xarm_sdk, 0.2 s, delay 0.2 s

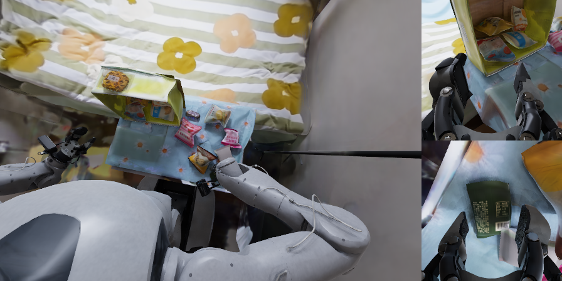R 174 -246 24, -10 13 -99, 79 61 0, 63. L 239 350 147, 84 -54 1, -54 -84 1, 55. Camera 215 -202 868, 14 3 -99, 19 -98 0
right.set_servo_cartesian([174.1, -246.4, 24.2, 179.8, -9.6, 127.7])
right.set_gripper_position(444)
left.set_servo_cartesian([239.0, 350.2, 147.2, 23.4, -89.3, 124.2])
left.set_gripper_position(389)

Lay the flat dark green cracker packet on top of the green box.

right.set_servo_cartesian([169.6, -242.9, 16.2, 179.9, -9.7, 127.7])
right.set_gripper_position(433)
left.set_servo_cartesian([239.0, 350.2, 147.3, 22.1, -89.2, 125.6])
